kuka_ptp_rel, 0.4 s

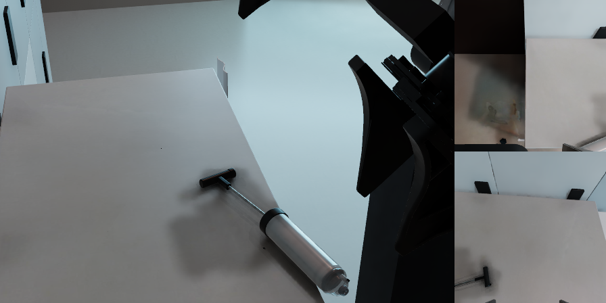R joints 0 74 74 -42 0 -3, 345 -252 229, 74 0 -67, 4 -100 4, 74. L joints 0 73 72 -42 0 -1, 337 245 219, 72 -1 -69, 0 -100 1, 74. Camera 556 639 542, -18 -83 -52, -98 21 0

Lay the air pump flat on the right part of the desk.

R: PTP_REL {A1 6.50, A2 12.66, A3 10.85, A4 -8.25, A5 -6.47, A6 -18.52}
